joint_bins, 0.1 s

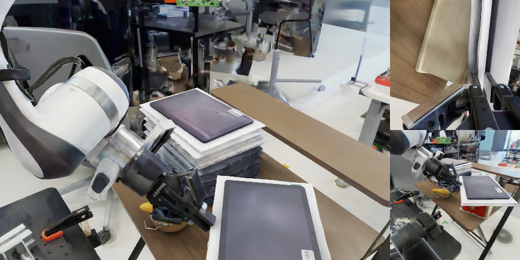R joints 43 18 -40 -145 -104 142 -117, 498 -105 135, 48 -68 -56, 40 -39 82, 13. Camera 240 -432 572, 50 70 -51, 81 -58 0

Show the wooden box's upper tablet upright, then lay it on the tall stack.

127 129 128 129 127 129 128 38
